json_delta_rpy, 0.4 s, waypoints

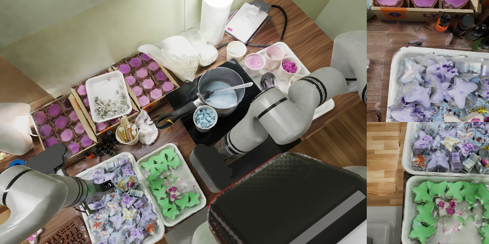R 173 -13 121, 1 37 -93, 100 -1 1, 51. L 265 251 107, -1 0 -100, 0 -100 0, 35. Camera 137 67 773, 27 -17 -95, -53 -85 0

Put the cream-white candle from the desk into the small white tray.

{"right": {"position": {"x": 6.9, "y": -97.0, "z": 16.5}, "rotation": {"roll": -0.7, "pitch": 0.1, "yaw": -0.6}, "grip": 0.79}, "left": {"position": {"x": -1.7, "y": -5.3, "z": -1.6}, "rotation": {"roll": -0.2, "pitch": 0.0, "yaw": -0.4}, "grip": 0.28}}
